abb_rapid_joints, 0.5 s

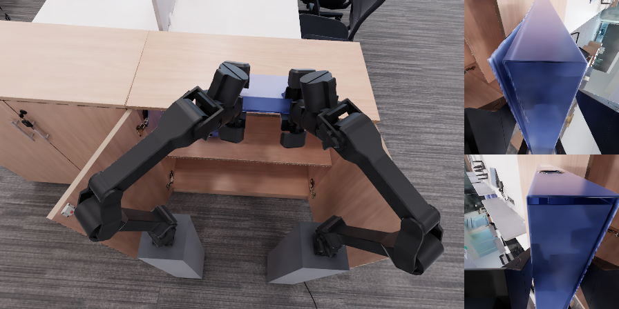R joints 37 66 77 -45 13 111, 291 -75 617, 77 31 -55, -58 -1 -82, 33. L joints -45 71 81 -43 -16 -113, 291 28 627, 76 -37 -52, 56 -2 83, 60. Camera -169 47 1152, 48 1 -88, 6 -100 2
T_ROB_R: MoveAbsJ [37.1,66.3,77.2,-45.4,12.6,110.5], vmax, fine, tool0;
T_ROB_R: g_MoveTo 33.3;
T_ROB_L: MoveAbsJ [-44.7,71.4,81.0,-42.8,-15.6,-113.4], vmax, fine, tool0;
T_ROB_L: g_MoveTo 59.8;

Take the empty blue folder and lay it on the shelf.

T_ROB_R: MoveAbsJ [37.1,66.4,77.2,-45.4,12.7,110.5], vmax, fine, tool0;
T_ROB_R: g_MoveTo 0.0;
T_ROB_L: MoveAbsJ [-43.2,68.2,80.2,-45.8,-15.6,-112.8], vmax, fine, tool0;
T_ROB_L: g_MoveTo 79.6;
